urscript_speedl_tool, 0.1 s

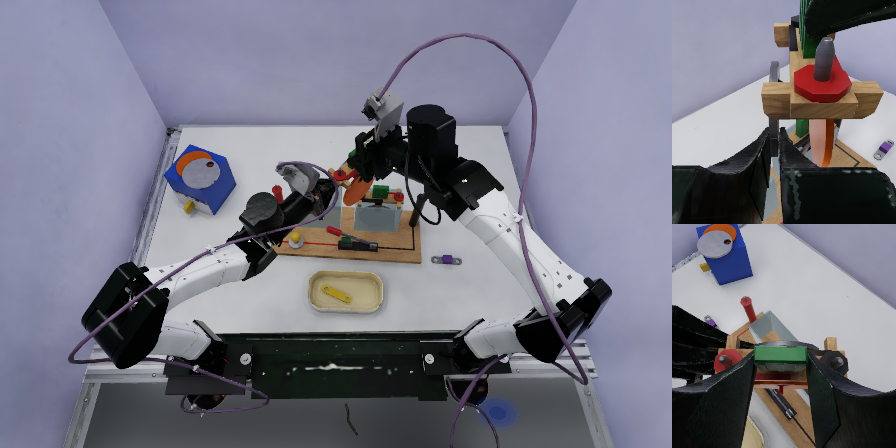R 48 573 500, -67 32 67, 71 0 71, 40. L 0 660 495, 69 -14 71, 72 1 -70, 6. Camera 942, 0 86 50, 100 0 0

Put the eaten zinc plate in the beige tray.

speedl(in_tool([0.000, 0.000, 0.000, 0.00, 0.00, 0.00]), a=5) # right
rq_move(179) # right
speedl(in_tool([0.003, -0.038, 0.001, 0.00, 0.00, 0.00]), a=5) # left
rq_move(255) # left
